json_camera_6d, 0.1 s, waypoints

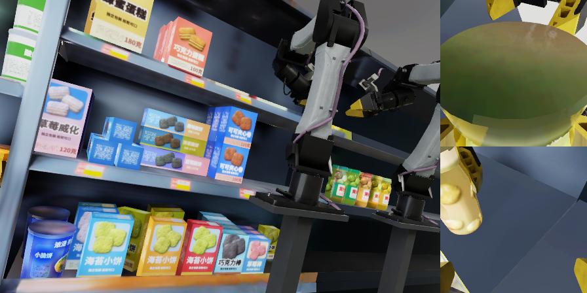R 473 -131 961, -94 23 25, 28 9 96, 94. L 337 -147 912, 77 54 35, 39 4 -92, 62. Camera 91, 23 -97 1
{"right": {"position": [0.473, -0.131, 0.961], "rotation": [-0.194, -0.970, 0.148, 0.275, 0.091, 0.957], "gripper": 0.094}, "left": {"position": [0.337, -0.147, 0.912], "rotation": [0.512, -0.841, 0.178, 0.388, 0.041, -0.921], "gripper": 0.062}}

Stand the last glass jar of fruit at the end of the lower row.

{"right": {"position": [0.473, -0.131, 0.961], "rotation": [-0.192, -0.971, 0.144, 0.262, 0.091, 0.961], "gripper": 0.094}, "left": {"position": [0.343, -0.164, 0.912], "rotation": [0.488, -0.864, 0.123, 0.361, 0.072, -0.930], "gripper": 0.045}}
